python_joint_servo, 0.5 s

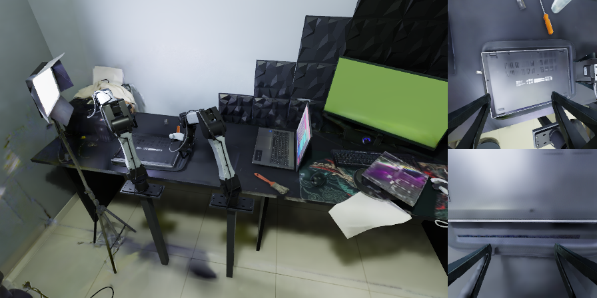R joints 43 121 90 -50 -11 -48, 294 92 36, -2 25 -97, 100 4 -1, 98. L joints 45 95 86 -73 26 45, 280 408 182, 40 -22 -89, -7 -97 21, 98. Camera -744 -327 959, 76 14 -64, 18 -98 0
right.servo_j([0.751, 2.111, 1.574, -0.872, -0.199, -0.839])
right.gripper.move(0.098)
left.servo_j([0.788, 1.652, 1.498, -1.281, 0.456, 0.780])
left.gripper.move(0.098)

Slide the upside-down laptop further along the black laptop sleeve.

right.servo_j([0.695, 2.038, 1.488, -0.848, -0.202, -0.893])
left.servo_j([0.894, 1.922, 1.599, -1.292, 0.588, 1.010])
